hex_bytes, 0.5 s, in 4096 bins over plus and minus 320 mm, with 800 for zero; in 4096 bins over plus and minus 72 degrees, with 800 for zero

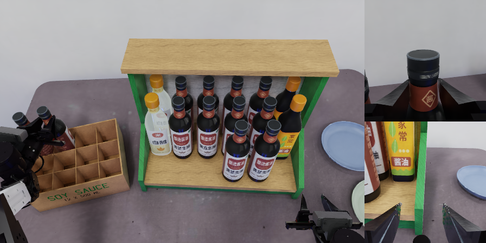R 306 736 289, 3 26 96, 100 0 -3, 46. L -431 654 517, 18 1 98, 98 0 -18, 32. Camera 871, -4 80 60, 100 5 0

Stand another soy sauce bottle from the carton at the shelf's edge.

8008008008008008007967FA80A80788080280377A
